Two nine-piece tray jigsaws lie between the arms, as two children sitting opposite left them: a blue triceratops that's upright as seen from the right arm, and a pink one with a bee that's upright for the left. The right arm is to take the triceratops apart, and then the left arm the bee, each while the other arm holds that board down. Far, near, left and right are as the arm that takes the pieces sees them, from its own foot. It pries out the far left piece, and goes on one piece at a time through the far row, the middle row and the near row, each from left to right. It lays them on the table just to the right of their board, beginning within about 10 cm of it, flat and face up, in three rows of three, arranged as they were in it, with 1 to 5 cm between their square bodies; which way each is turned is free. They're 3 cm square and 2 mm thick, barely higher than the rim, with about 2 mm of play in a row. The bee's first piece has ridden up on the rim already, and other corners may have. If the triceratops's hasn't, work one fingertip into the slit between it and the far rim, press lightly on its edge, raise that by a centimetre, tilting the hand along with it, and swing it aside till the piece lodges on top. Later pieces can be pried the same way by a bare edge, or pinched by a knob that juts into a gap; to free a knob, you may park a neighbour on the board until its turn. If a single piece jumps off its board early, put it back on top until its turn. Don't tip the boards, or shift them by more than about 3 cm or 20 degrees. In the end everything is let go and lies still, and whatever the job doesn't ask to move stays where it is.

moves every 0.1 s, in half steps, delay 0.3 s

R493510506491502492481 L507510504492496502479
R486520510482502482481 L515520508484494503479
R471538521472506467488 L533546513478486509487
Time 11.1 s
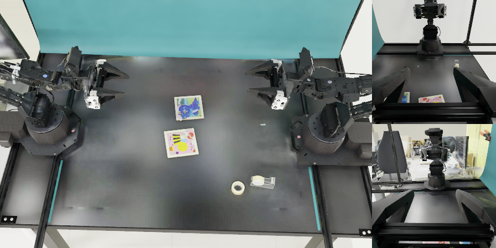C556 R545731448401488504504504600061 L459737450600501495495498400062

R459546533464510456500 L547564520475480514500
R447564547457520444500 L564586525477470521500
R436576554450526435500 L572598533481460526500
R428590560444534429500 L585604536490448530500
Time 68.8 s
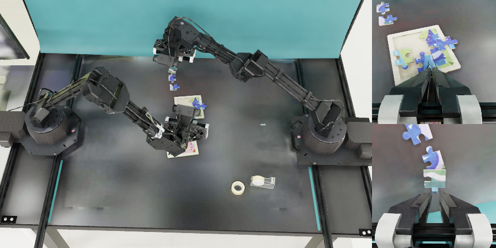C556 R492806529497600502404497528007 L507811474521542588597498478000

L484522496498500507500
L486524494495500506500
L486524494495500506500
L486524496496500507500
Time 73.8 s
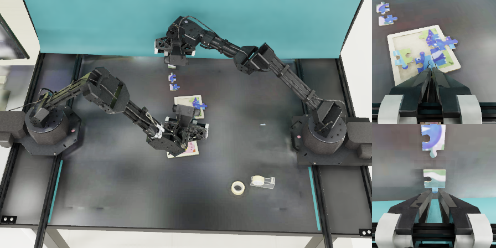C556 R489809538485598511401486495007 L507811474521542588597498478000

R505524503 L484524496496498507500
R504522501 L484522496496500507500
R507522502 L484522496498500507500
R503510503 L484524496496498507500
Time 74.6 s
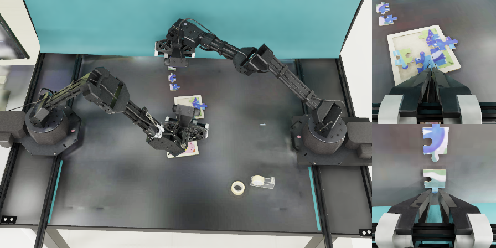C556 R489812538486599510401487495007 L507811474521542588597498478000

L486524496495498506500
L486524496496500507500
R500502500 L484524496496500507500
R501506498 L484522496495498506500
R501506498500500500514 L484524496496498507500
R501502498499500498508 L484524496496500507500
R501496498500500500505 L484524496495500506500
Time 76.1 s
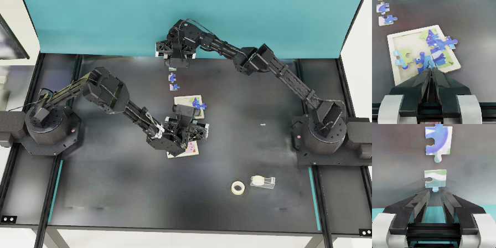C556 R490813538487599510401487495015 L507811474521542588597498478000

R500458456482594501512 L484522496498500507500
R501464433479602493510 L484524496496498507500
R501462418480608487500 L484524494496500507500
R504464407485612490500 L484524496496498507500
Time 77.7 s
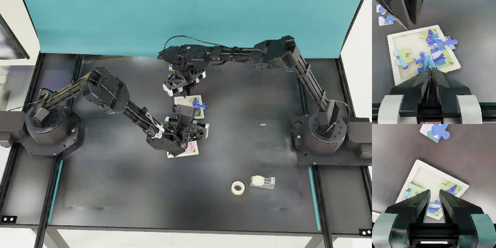C556 R502806492503600498582499557012 L507811474521542588597498478000

R507522479502520499500 L484524496496500507500
R502516485 L484524496496500507500
R499506488 L484524496496500507500
R500502494 L486524496495498506500
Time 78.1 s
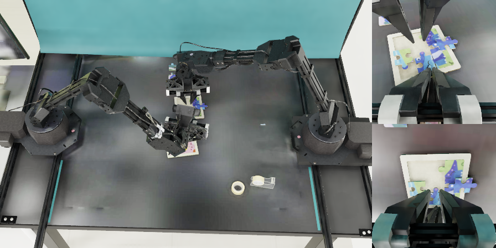C556 R504808485502600498600498507012 L507811474521542588597498478000

R499502496 L486524496496500507500
L484524496496500507500
R497500497 L484522496495498506500
L484522496495498506500
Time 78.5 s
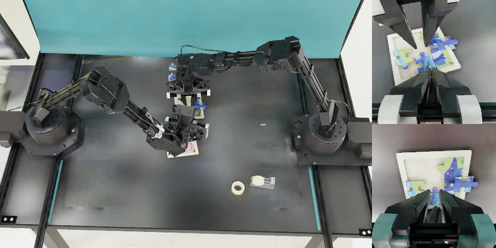C556 R505809484503600498600498506012 L507811474521542588597498478000

L484524496498500507500
L484524496496500507500
L484522496496500507500
L486524496496500507500
L486524496495498506500
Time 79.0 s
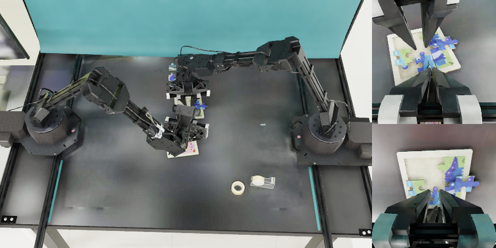C556 R504809484503600499600498506012 L507811474521542588597498478000

L486522496495498506500
L484522496498500507500
R504510499 L484524496496500507500
R503520497 L484524496496500507500
R505524496 L484524496496498507500
R507522494 L486524496495498506500
R505520494 L484522496498500507500
R505520496 L484524496496498507500
R505518496 L486524494495500506500
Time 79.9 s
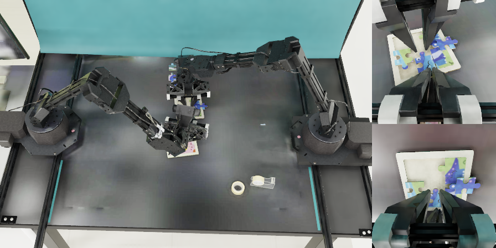C556 R504811484501600499600499506012 L507811474521542588597498478000

R506516498 L484524496495500506500
R506516498 L484522496496500507500
R506516498 L486524496496500507500
R506514498 L486524496496500507500
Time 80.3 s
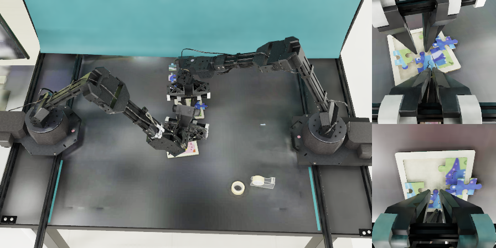C556 R504811483501600500600499506012 L507811474521542588597498478000

R504510499 L484522496495498506500
R502504499 L484524496496498507500
L484524496496500507500
L484524496498500507500
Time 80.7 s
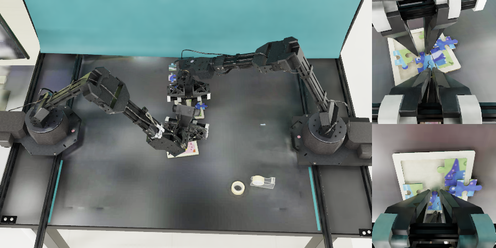C556 R505813483502600499600498506012 L507811474521542588597498478000

L484524496496498507500
L486522496495500506500
L484524496496498507500
L484524496496500507500
R499500498 L484524496496498507500
R499498496 L484524496496498507500
R501500496 L484524496496498507500
R501502496 L484524496496498507500
R501502496500500500488 L484522496498500507500
R501502496498500501488 L484522496498500507500
R503502497499500498495 L486524494495500506500
R503502497499500498495 L484522496496500507500
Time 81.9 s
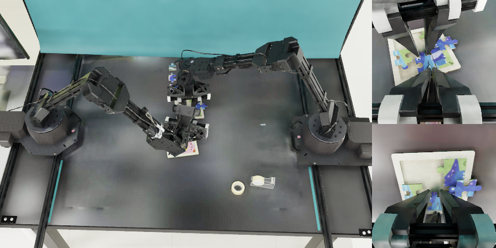C556 R505813483502600499600498506009 L507811474521542588597498478000

R503502497499500498495 L486524496496500507500
R501498498 L486524496495498506500
R499496498500500500495 L486522496495498506500
R498492499 L484522496498500507500
R496488499501500504495 L484524496496500507500
R494482500 L484522496495498506500
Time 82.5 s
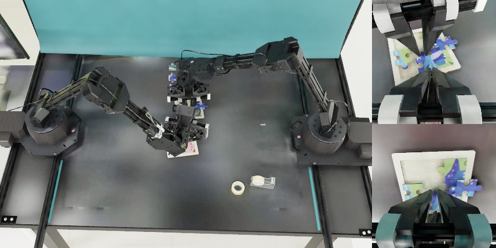C556 R505813483502600499600498506006 L507811474521542588597498478000

R492474500502500506495 L484524496496498507500
R494476500502500506495 L484524496496500507500
R492476500502500506495 L484522496498500507500
R492476500502500506495 L484524496496498507500
R492476500500500506495 L486522496495498506500
R492476500502500506495 L484524496496498507500
R492476500502500506495 L484524496496498507500
R494482500 L484524496496498507500
R494486500 L484524494495500506500
R494488502 L484524496495500506500
R496490501 L484522496496500507500
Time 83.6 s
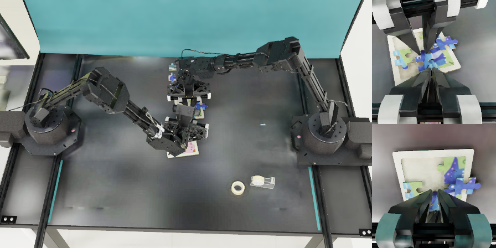C556 R505812483502600500600498506006 L507811474521542588597498478000

R496494499 L486524496496500507500
R498496499 L486524496496500507500
R499504498 L484522496495498506500
R501506502 L484522496495498506500
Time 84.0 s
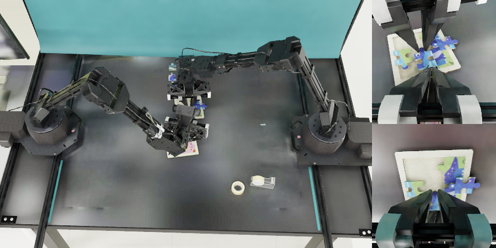C556 R505810483500600500600500506006 L507811474521542588597498478000

R501506502 L484524496498500507500
R501506502 L484524496496500507500
R501506502 L484524496496500507500
R501506502 L486524496496500507500
R501504502 L486524496495498506500
R501504502 L484524496496498507500
R501504502 L484524496496500507500
R497484534499500498495 L484524496498500507500
R497464568496502495495 L484524496496498507500
R498472623498504494495 L484522496496500507500
R501490668499506498495 L484524496498500507500
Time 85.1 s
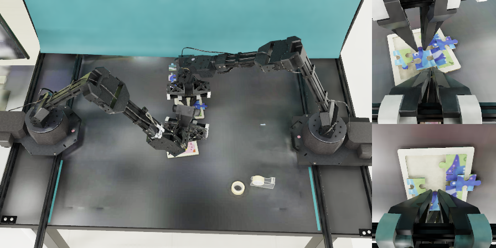C556 R504809483500600500600500506006 L507811474521542588597498478000

R503516662500506500495 L484524496496498507500
R505532634500506500495 L486522496495500506500
R507536573 L484524496496498507500
R508532527 L484524496496500507500
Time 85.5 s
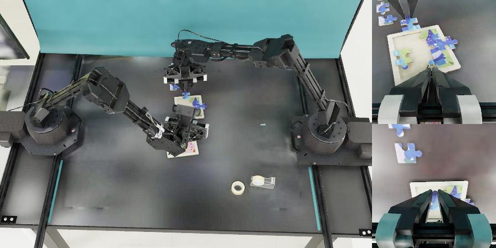C556 R502806498502600499600498506006 L507811474521542588597498478000

R504520505 L484524496496498507500
R503516503 L484522496495498506500
R506514500 L484524496496498507500
R506510500 L484524496496500507500
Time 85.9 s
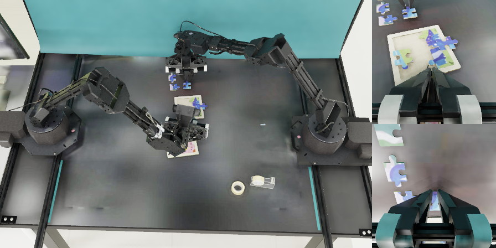C556 R503811515501600498600499503006 L507811474521542588597498478000

R506504500 L484522496498500507500
R506504500 L484522496495498506500
R506504500 L484524496496498507500
R506504500 L484524496496500507500
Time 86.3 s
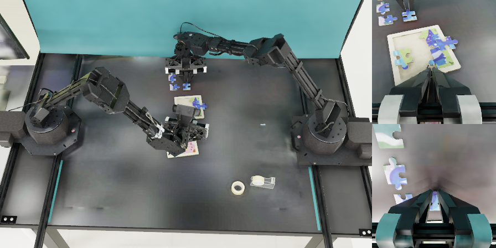C556 R502813515501600499600499503006 L507811474521542588597498478000

R506504500 L484522496498500507500
R506502500 L484524496496498507500
R502502501 L486522496495498506500
L484524496496498507500
L484524496496498507500
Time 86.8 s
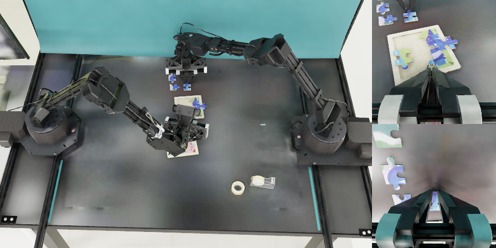C556 R503813514502600498600499504006 L507811474521542588597498478000

L484522496498500507500
L484522496498500507500
R501498502500502500514 L484524496496498507500
R501498502500500500508 L484522496496500507500
R500498500500500500505 L484522496498500507500
L484524496496498507500
L486522496495498506500
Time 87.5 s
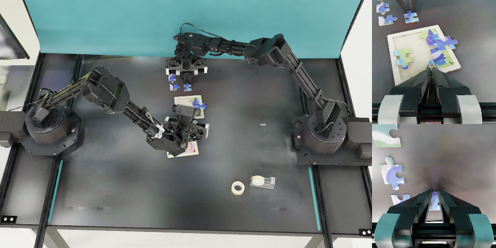C556 R503814514502600498600498504008 L507811474521542588597498478000

L484524496496498507500
R496486501502500501500 L484522496498500507500
R492474500503500503500 L484522496498500507500
R506454469 L486524494495500506500
R518438439500502500500 L484522496496500507500
R534442388501500502520 L486524496496500507500
R547462347501498502520 L486524496495498506500
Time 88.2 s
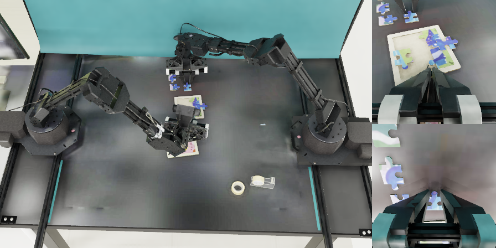C556 R504813514502600498600498504014 L507811474521542588597498478000

R545488352501498502512 L486524496495498506500
R539504376 L484524496496500507500
R528518425 L484522496498500507500
R518522461 L484524496496498507500
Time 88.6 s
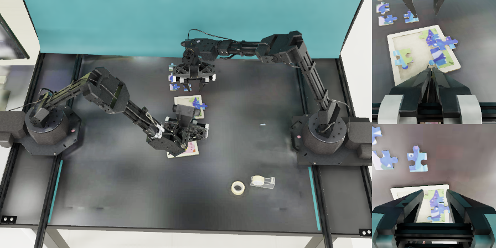C556 R511807496503600498600497503032 L507811474521542588597498478000

R510514483 L484522496496500507500
R504504491 L484522496498500507500
R500498494 L484524496496498507500
R500496492 L486524496495498506500
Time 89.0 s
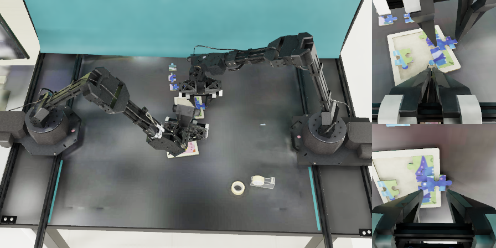C556 R515810484503600498600498504033 L507811474521542588597498478000

R500496494 L484524496496498507500
R500494494 L484524496496498507500
R499496496 L484522496498500507500
R499498496 L484524496496498507500
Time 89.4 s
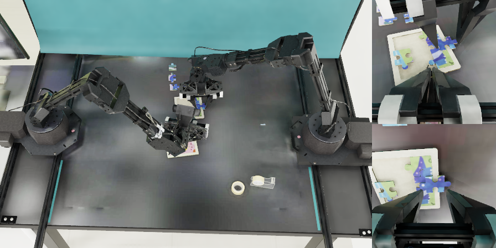C556 R516810484502600498600498503033 L507811474521542588597498478000

L484524496496498507500
L484524496496498507500
L484522496498500507500
L484522496498500507500
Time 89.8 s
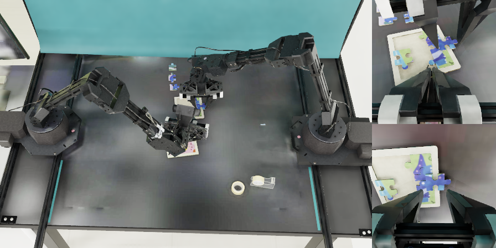C556 R516810483502600498600498503033 L507811474521542588597498478000

L486524494495500506500
R502506499500492500500 L484522496496500507500
R503512497500484500500 L486524496496500507500
R504514499500486500500 L486524496495498506500
R503516497500492500500 L484524496496498507500
R503516497 L484524496496498507500
R503518497 L484524496496498507500
R501514498 L484522496498500507500
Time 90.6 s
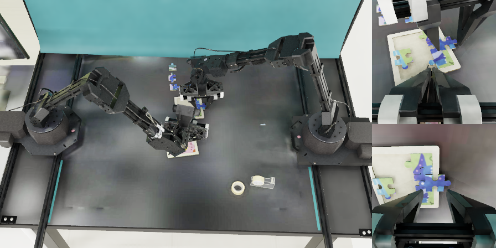C556 R516811483502600499600499508033 L507811474521542588597498478000

R502512499 L484524496496498507500
R504512499 L484524496496498507500
R504512499 L484524496496498507500
R504512499 L484524496496498507500
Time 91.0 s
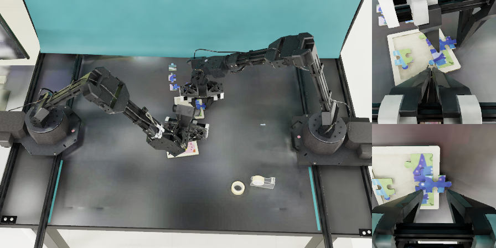C556 R516812483501600499600499509033 L507811474521542588597498478000

R504512499 L484522496498500507500
R502510499 L484524496496498507500
R502508499 L484522496495498506500
R502506499 L484524496496498507500
R502506499 L484524496498500507500
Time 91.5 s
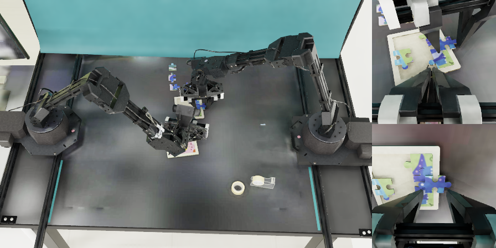C556 R516812483501600499600499509033 L507811474521542588597498478000

L484524496496498507500
R502504499 L484522496495498506500
R502504499 L484524494495500506500
L484524496496498507500
R502504499 L486524496496500507500
L484522496498500507500
L484522496495498506500
L484522496496500507500
L484524496498500507500
L484524496496498507500
L486522496495500506500
L484522496498500507500
R500502500500500500495 L484524496498498507500
R500502500500500500495 L486522496495500506500
R500504500500500500493 L484524496496500507500
L484524496496500507500
R502502501 L486522496495500506500
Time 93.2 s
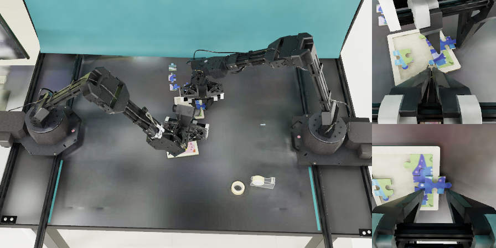C556 R516813483501600499600499510031 L507811474521542588597498478000

R504502501 L486524496495498506500
R504502501 L486524496496500507500
R504502501 L484522496496500507500
R504502501 L484524496496498507500
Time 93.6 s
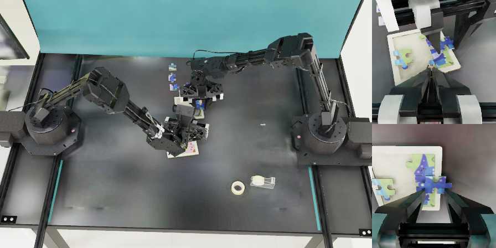C556 R515813483500600499600500510027 L507811474521542588597498477000

R504502501 L484524496496498507500
R504502501 L484522496498500507500
R504502501 L484522496498500507500
R504502501 L484524496496498507500
R504502501499500498474 L484522496496500507500
R504502501499502498474 L484522496498500507500
R504502501499502498475 L484522496495498506500
R502502501499502498475 L486522496495498506500
R502502501499500498475 L484522496496500507500
R502498501 L484524496496500507500
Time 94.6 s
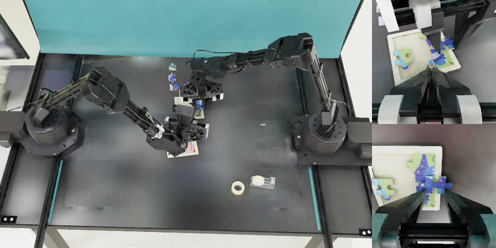C556 R515813483500600499599500510026 L507811474521542588597498477000

R501494502502502499490 L484524496496498507500
R499490502502502501490 L486522496497498505500
R498486501 L484524496496498507500
R495480504502502506490 L484524496496500507500
R493474504502502506490 L484524496496498507500
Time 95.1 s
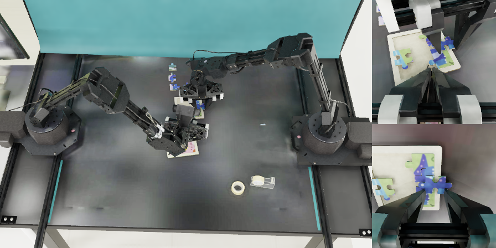C556 R516813482501600499599499510026 L507811474521542588597498477000

R493474504502502506490 L484524496496498507500
R493476504502502506490 L484524496496498507500
R493476504502502508490 L484522496498500507500
R493476504502502508490 L484522496498500507500
R493476504502502508490 L484524496496498507500
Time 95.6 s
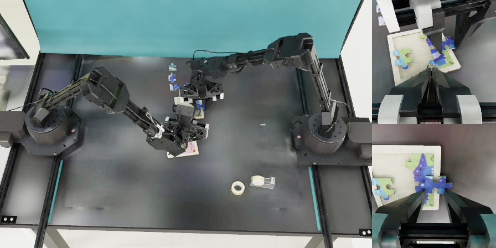C556 R516813482501600499599499510026 L507811474521542588597498477000

R491476505502502508490 L484522496496500507500
R493480504502502506490 L484522496498500507500
R493486504 L484524496496498507500
R497492503 L486522496495498506500
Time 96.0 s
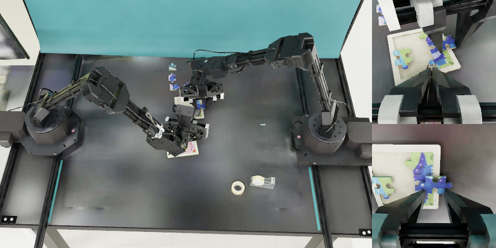C556 R516812482501600499599499510026 L507811474521542588597498477000

R498496501 L484524496496498507500
R499498502 L484524496496498507500
L484524496496498507500
L484522496498500507500
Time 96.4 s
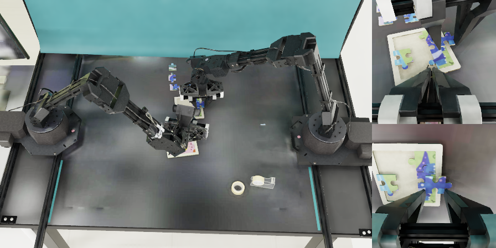C556 R515810483499600500599501510026 L507811474521542588597498477000

L484524496496498507500
R492484523499502496490 L484524496496498507500
R484468546498504492490 L484524496496498507500
R468472592498504492490 L484522496498500507500
R460490622498504494490 L484524496496498507500
R456508642499506496490 L484524496496498507500
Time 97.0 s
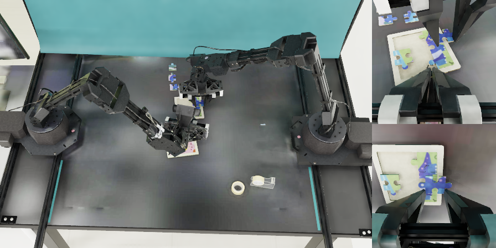C556 R514807484499600500600501509026 L507811474521542588597498477000

R455520646499506498490 L484524496496498507500
R461532616 L484522496498500507500
R469538586499502498490 L484524496496498507500
R485540542 L484524496496498507500
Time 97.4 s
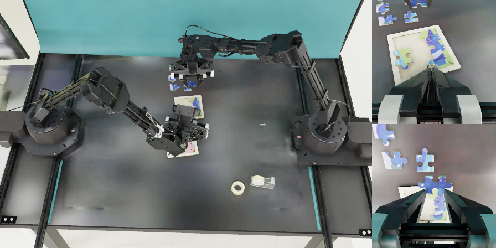C556 R507804505501600499600499505026 L507811474521542588597498477000

R498538513 L484522496498500507500
R499530498 L484522496498500507500
R498526494 L484524496496498507500
R500522494 L484522496496500507500
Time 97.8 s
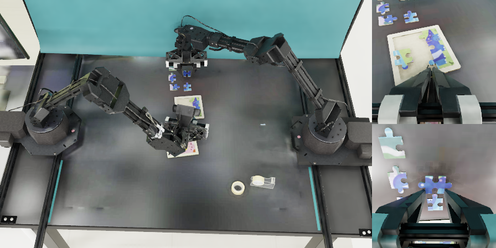C556 R503810519501600498600499502026 L507811474521542588597498477000

R502518493 L484524496496498507500
R502516493 L484524496496498507500
R502514493 L484524496496498507500
R500514494 L484522496498500507500
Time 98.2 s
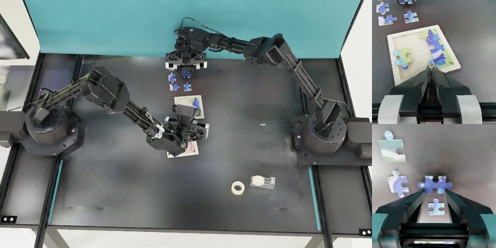C556 R503811519500600499600500502026 L507811474521542588597498477000

R502514493 L484524496496498507500
R501510496 L484524496496498507500
R499506498 L484524496496498507500
L484522496498500507500
L484524496496498507500
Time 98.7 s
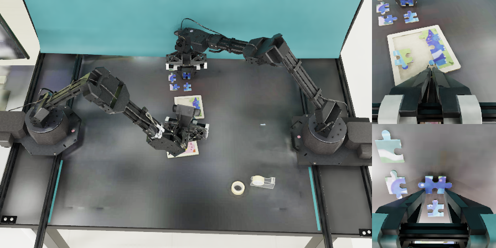C556 R503813519501600498600499503026 L507811474521542588597498477000

L484524496496498507500
L484524496496498507500
L484522496498500507500
L484524496496498507500
R499500498500500500514 L484524496496498507500
R498498499500500500508 L484524496496498507500
R500498500500500500506 L484522496498500507500
L484524496496498507500
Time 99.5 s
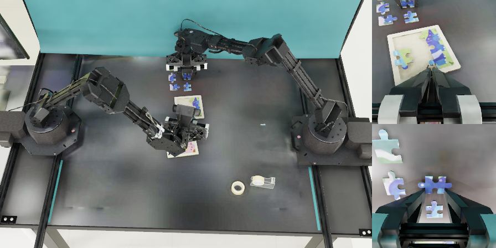C556 R503814519502600498600498503026 L507811474521542588597498477000

L484524496496498507500
L484524496496498507500
R495486504503500503500 L484524496496498507500
R493472506504500505500 L484524496496498507500
R491460490502470501500 L484524496496498507500
R486448475500438500500 L484524496496498507500
R478444440501412502512 L484522496498500507500
R474446416501400504512 L484524496496498507500
